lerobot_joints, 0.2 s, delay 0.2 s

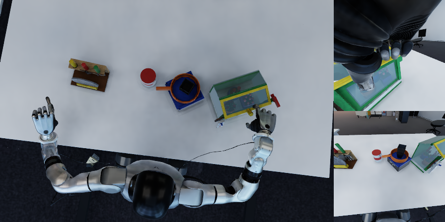R joints -15 -71 -16 0 -18 6 58, 315 -307 154, 15 27 -95, -98 16 -11, 57, tips -17 -61 137, -17 -133 132, 0 -81 80, 14 -82 76, 29 -85 72. L joints 33 70 -2 28 21 -9 78, 217 448 138, 93 27 -26, 28 -5 96, 53, tips -11 60 137, -13 125 133, -1 80 80, 14 84 74, 31 84 74. Camera 85 -33 1461, 14 3 -99, 20 -98 0
{"right_j1.pos": -15.2, "right_j2.pos": -71.1, "right_j3.pos": -16.1, "right_j4.pos": -0.2, "right_j5.pos": -18.2, "right_j6.pos": 5.9, "right_j7.pos": 58.4, "right_grip.pos": 62, "right_thumb_x.pos": -16.6, "right_thumb_y.pos": -61.5, "right_thumb_z.pos": 136.5, "right_index_x.pos": -16.9, "right_index_y.pos": -133.2, "right_index_z.pos": 132.3, "right_middle_x.pos": -0.1, "right_middle_y.pos": -80.9, "right_middle_z.pos": 80.2, "right_ring_x.pos": 14.2, "right_ring_y.pos": -82.1, "right_ring_z.pos": 75.8, "right_little_x.pos": 29.0, "right_little_y.pos": -84.7, "right_little_z.pos": 72.4, "left_j1.pos": 32.6, "left_j2.pos": 70.2, "left_j3.pos": -2.0, "left_j4.pos": 28.2, "left_j5.pos": 21.0, "left_j6.pos": -9.3, "left_j7.pos": 78.0, "left_grip.pos": 60, "left_thumb_x.pos": -11.0, "left_thumb_y.pos": 59.5, "left_thumb_z.pos": 136.8, "left_index_x.pos": -12.8, "left_index_y.pos": 125.4, "left_index_z.pos": 133.3, "left_middle_x.pos": -0.5, "left_middle_y.pos": 80.4, "left_middle_z.pos": 79.5, "left_ring_x.pos": 14.3, "left_ring_y.pos": 83.6, "left_ring_z.pos": 74.0, "left_little_x.pos": 30.7, "left_little_y.pos": 84.2, "left_little_z.pos": 74.4}

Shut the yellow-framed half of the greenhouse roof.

{"right_j1.pos": -16.8, "right_j2.pos": -72.3, "right_j3.pos": -15.7, "right_j4.pos": 0.0, "right_j5.pos": -18.1, "right_j6.pos": 7.0, "right_j7.pos": 60.3, "right_grip.pos": 67, "right_thumb_x.pos": -16.5, "right_thumb_y.pos": -62.0, "right_thumb_z.pos": 136.5, "right_index_x.pos": -16.6, "right_index_y.pos": -132.5, "right_index_z.pos": 132.3, "right_middle_x.pos": -0.1, "right_middle_y.pos": -80.9, "right_middle_z.pos": 80.2, "right_ring_x.pos": 14.2, "right_ring_y.pos": -82.1, "right_ring_z.pos": 75.8, "right_little_x.pos": 29.0, "right_little_y.pos": -84.7, "right_little_z.pos": 72.4, "left_j1.pos": 32.6, "left_j2.pos": 70.2, "left_j3.pos": -2.0, "left_j4.pos": 28.2, "left_j5.pos": 21.0, "left_j6.pos": -9.3, "left_j7.pos": 78.0, "left_grip.pos": 59, "left_thumb_x.pos": -10.9, "left_thumb_y.pos": 60.0, "left_thumb_z.pos": 136.8, "left_index_x.pos": -12.8, "left_index_y.pos": 125.5, "left_index_z.pos": 133.3, "left_middle_x.pos": -0.5, "left_middle_y.pos": 80.4, "left_middle_z.pos": 79.5, "left_ring_x.pos": 14.3, "left_ring_y.pos": 83.6, "left_ring_z.pos": 74.1, "left_little_x.pos": 30.7, "left_little_y.pos": 84.2, "left_little_z.pos": 74.4}
